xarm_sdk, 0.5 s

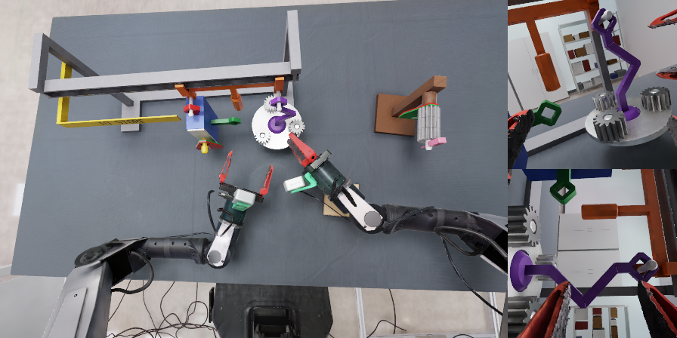R 449 -68 180, 76 65 0, 1 -1 100, 45. L 404 38 147, 92 -36 14, -31 -91 -29, 98. Camera 304 -8 717, 15 7 -99, -2 -100 -7
right.set_servo_cartesian([448.6, -67.7, 180.2, 89.9, -0.8, 130.9])
right.set_gripper_position(391)
left.set_servo_cartesian([403.9, 38.2, 147.0, -64.1, -71.4, -135.7])
left.set_gripper_position(844)

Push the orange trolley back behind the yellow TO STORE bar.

right.set_servo_cartesian([448.7, -67.7, 180.2, 89.9, -0.8, 130.9])
right.set_gripper_position(401)
left.set_servo_cartesian([453.0, 51.4, 159.1, -49.6, -76.7, -142.9])
left.set_gripper_position(850)
